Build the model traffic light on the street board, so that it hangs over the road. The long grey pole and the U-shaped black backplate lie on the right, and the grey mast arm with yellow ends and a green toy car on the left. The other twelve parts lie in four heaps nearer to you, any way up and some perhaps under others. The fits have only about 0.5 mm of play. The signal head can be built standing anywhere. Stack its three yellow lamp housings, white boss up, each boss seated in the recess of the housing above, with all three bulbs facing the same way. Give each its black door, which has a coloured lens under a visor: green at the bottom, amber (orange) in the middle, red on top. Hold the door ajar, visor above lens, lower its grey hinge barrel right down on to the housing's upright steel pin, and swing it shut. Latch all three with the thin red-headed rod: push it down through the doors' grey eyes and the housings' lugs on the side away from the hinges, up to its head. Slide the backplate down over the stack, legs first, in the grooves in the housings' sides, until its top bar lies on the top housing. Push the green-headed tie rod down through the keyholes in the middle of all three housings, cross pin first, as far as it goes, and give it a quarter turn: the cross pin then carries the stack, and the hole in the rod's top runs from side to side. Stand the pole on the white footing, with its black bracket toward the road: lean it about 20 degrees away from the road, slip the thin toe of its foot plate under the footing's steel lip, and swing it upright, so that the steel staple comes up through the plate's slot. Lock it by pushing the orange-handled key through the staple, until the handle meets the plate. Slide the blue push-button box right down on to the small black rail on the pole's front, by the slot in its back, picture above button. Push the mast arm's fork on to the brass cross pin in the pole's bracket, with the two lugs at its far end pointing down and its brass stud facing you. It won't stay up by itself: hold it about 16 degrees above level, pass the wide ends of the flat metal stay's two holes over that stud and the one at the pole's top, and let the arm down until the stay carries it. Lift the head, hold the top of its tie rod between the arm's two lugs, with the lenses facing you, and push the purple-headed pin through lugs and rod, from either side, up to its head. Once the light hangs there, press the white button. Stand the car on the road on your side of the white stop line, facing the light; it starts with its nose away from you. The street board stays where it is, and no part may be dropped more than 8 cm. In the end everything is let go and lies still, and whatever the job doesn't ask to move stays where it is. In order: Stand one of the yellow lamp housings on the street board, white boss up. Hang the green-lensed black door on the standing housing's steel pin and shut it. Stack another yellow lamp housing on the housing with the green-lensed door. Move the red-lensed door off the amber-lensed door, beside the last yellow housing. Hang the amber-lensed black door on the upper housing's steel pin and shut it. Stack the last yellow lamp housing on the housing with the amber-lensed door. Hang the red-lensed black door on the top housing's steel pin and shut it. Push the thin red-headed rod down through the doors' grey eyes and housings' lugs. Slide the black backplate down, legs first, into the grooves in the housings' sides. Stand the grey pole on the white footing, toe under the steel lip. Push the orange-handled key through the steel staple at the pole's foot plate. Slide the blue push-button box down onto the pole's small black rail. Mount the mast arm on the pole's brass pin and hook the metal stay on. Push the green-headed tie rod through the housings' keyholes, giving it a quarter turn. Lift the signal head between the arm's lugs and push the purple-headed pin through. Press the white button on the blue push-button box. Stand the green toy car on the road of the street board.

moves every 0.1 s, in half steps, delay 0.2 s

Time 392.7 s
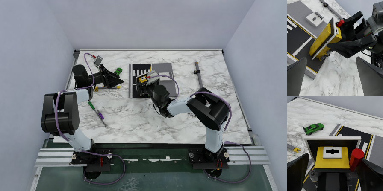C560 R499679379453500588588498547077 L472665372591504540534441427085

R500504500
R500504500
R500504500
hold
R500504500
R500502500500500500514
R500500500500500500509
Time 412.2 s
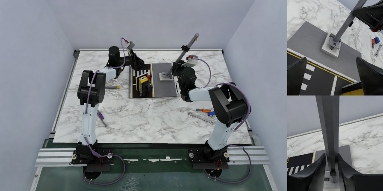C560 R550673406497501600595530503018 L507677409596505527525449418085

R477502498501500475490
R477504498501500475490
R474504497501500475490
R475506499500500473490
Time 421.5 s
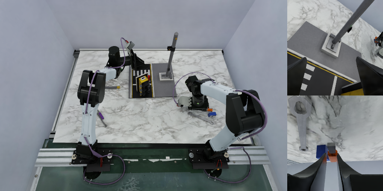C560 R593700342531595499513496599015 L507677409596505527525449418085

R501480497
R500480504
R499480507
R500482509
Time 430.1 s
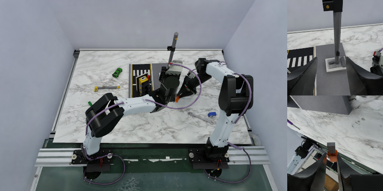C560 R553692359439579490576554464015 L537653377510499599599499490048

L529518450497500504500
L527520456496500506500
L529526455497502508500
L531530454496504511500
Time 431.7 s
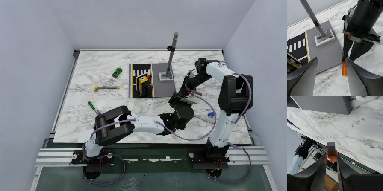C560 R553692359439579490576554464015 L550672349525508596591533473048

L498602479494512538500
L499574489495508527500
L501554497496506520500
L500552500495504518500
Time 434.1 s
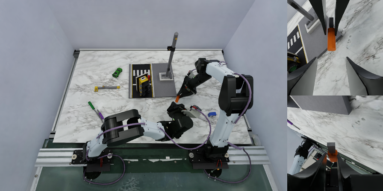C560 R553692359439579490576554464015 L552688346530518594577553465048

L508524543
L503522525
L504516513
L503512507
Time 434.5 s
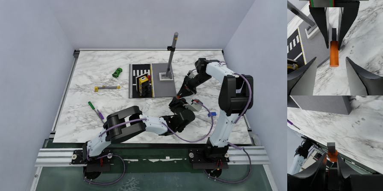C560 R553692359439579490576554464015 L553689353528519594578552466048

L503512507
L503512507
L502512508
L501512506
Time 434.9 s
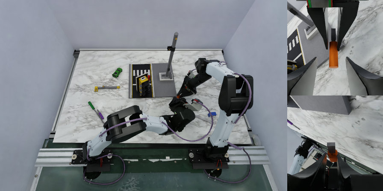C560 R553692359439579490576554464015 L553689353529519594578552465048

L498508505
L499504503
hold
hold
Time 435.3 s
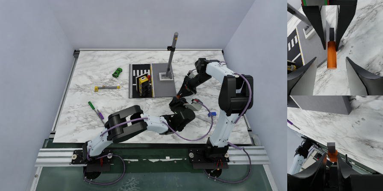C560 R553692359439579490576554464015 L553691354528520594577553465048

hold
hold
hold
L500500500501500497460
L500500500501500497460
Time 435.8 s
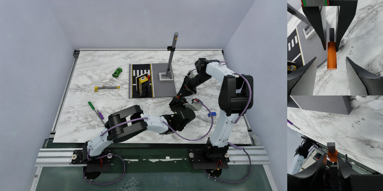C560 R553692359439579490576554464015 L553691354528520594577553465048

L500500500501500497465
L500500500501500497485
L500500500501500497485
L500500500501500497485
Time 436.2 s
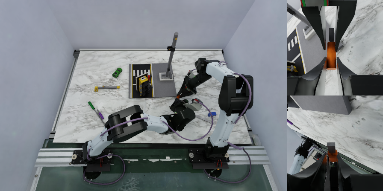C560 R553692359439579490576554464015 L554691354529520594577553465016

hold
hold
hold
hold
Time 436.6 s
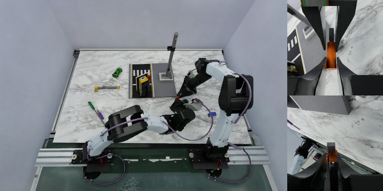C560 R553692359439579490576554464015 L554691354529520594577553465016

R500500500500500500514
R500500500500500500514
R500500500500500500513
hold
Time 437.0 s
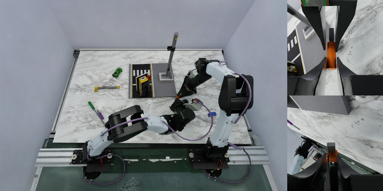C560 R553692359439579490576554464027 L554691354529519594578552465016

R512486501 L496504497
R523470502 L497504499
R535456503
R545448500
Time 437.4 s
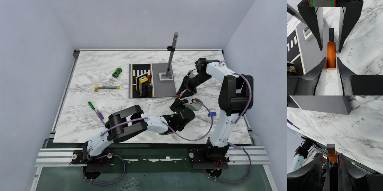C560 R554691360439579490576555465028 L554691354529519594578552465016

R530446501513482509540 L481500498493496481490
R514446502530466516540 L463498498487494460490
R499448521554450525540 L425502525477486438490
R493448537570444530519 L405480555472478416490
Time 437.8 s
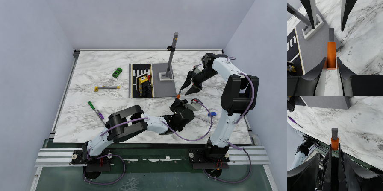C560 R560683363438578494576558472067 L551695353529522593579550464016

R492452553582442531514 L419456608474470406490
R493458563586444531505 L443452639477466407490
R495472567590446530500 L489458646487472422490
R496482573591448527500 L518466638495480440490
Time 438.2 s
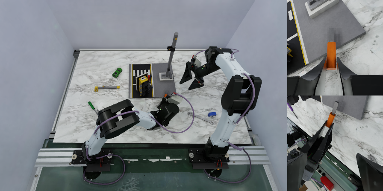C560 R560675368430571503571569515085 L533698366521527594595519474016

R496496578595450525500 L536492596500490464490
R496502582597452522500 L527530556500496487490
R495512585601452520500 L516534519
R496522584603454519500 L515512508
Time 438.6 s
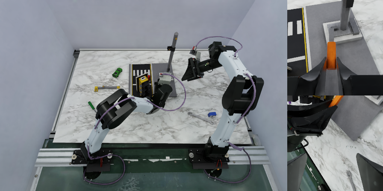C560 R561672377422560513556560558085 L532696385515525596599498485016

R496538578599456516500 L519488506504502494490
R497552571596458515500 L518488505504502494490
R495564563589464514500 L518488505504502494490
R496568555582466513500 L518488505504502494490
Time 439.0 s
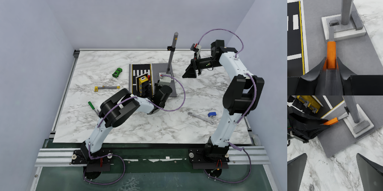C560 R561674387415548522538526589085 L532699385515526596599499485016

R496574533554476511500 L515488504504502494490
R498578514530484512500 L512488503502502495490
R496562500512490510500 L508490503
R495544494503494510500 L505490502
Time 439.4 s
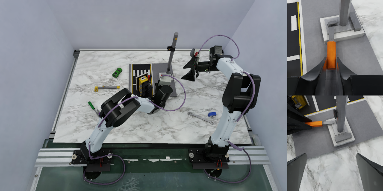C560 R562684393411538525526499597085 L533699385516525596599498484016

R493526495500496509500 L503494501
R494520492498496510500
R493522490496498511500
R493522490495498509500
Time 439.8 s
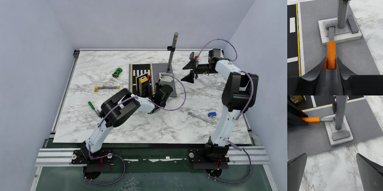C560 R562686394410537525525496597085 L534698386516524596599496484016

R495522489495498507500
R497516495495500504500
R498508496
hold
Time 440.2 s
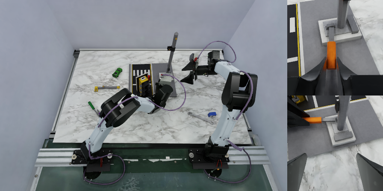C560 R561689393409535523524497597085 L534698386516524596599496484016

hold
hold
hold
hold
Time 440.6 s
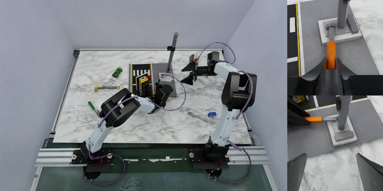C560 R561690393409534523524497597085 L534698386516524596599496484016

hold
hold
L500500500
L502502499497500499490
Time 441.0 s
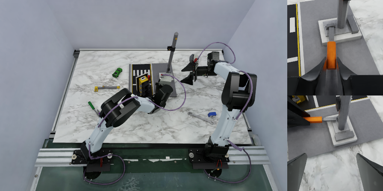C560 R561690393409534523524498597085 L534698386516524596599496484016

hold
L502504499495502498490
L502504499
L502504499494502501490
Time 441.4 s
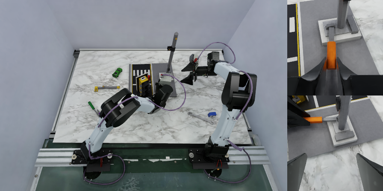C560 R561690393409534523524498597085 L534698386516524596599495484016

L503502501
hold
L502500504
L498502505
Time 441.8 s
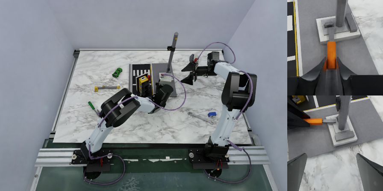C560 R561690393409534523524498597085 L535699386518526595598495483016

L497502508
L496502511
L495502509
L493504508
